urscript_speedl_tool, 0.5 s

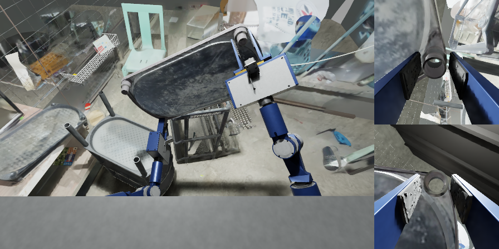R 152 267 463, -30 -42 86, 82 -57 1, 38. L -104 669 469, 4 -4 100, 22 98 3, 38. Base. Camera 1512, 1 82 57, 100 -1 0

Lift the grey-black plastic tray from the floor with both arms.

speedl(in_tool([0.019, 0.008, 0.021, -0.01, 0.05, -0.03]), a=5) # right
rq_move(255) # right
speedl(in_tool([-0.001, -0.020, 0.025, 0.05, 0.01, -0.02]), a=5) # left
rq_move(255) # left
set_base([0.000, 0.000, 0.000])
